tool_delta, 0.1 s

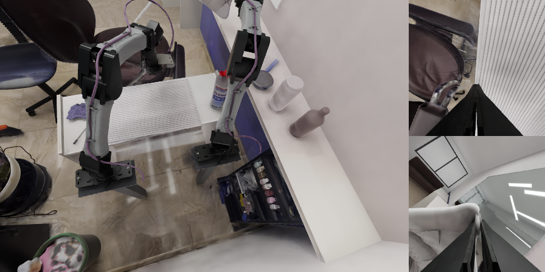R 192 269 876, -11 -37 92, 58 -78 -24, 9. L -150 693 618, 4 98 20, 38 17 -91, 0. Camera 780, 12 91 39, 99 -13 0

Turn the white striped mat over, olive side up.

R485510513492507500491 L510497524500497506500
